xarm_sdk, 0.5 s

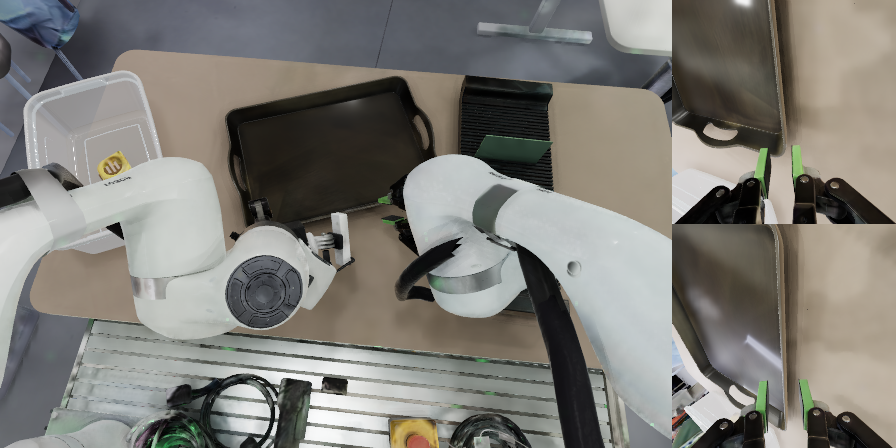R 461 -59 77, 39 52 -76, -76 -29 -58, 28. L 393 140 80, 47 18 -86, -80 -31 -51, 23. Camera 149 2 762, 37 4 -93, 11 -99 0
right.set_servo_cartesian([460.7, -58.7, 77.3, -142.6, 16.3, -57.3])
right.set_gripper_position(282)
left.set_servo_cartesian([392.7, 139.8, 79.8, -149.5, 0.0, -68.6])
left.set_gripper_position(235)

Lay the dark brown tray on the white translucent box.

right.set_servo_cartesian([469.3, -46.2, 61.8, -140.6, 15.6, -57.3])
right.set_gripper_position(283)
left.set_servo_cartesian([403.2, 142.0, 62.3, -148.8, 0.3, -69.6])
left.set_gripper_position(240)
